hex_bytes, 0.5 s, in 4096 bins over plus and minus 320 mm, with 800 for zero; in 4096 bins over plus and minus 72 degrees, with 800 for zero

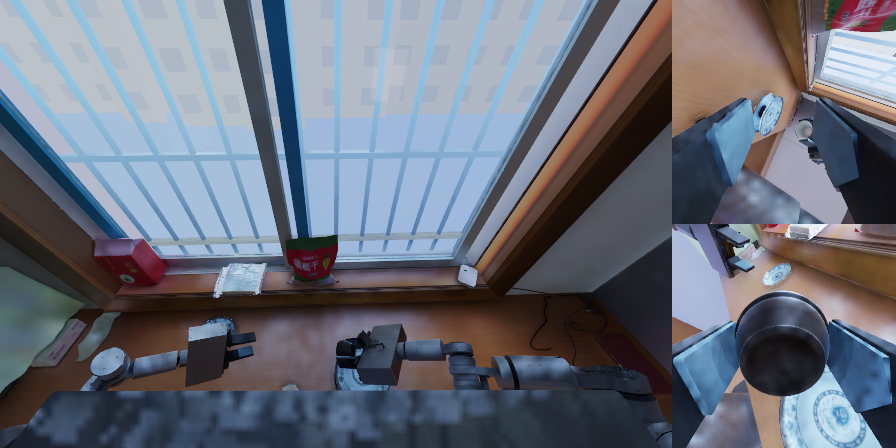R 34 681 222, -83 54 15, 41 41 81, 58. L -243 695 248, 85 39 35, 24 -88 40, 43. Base. Camera 880, 0 68 74, 100 -1 0

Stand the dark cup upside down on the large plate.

7198797D86335C28DD6C59F06395CC92F93B838CC1800800800
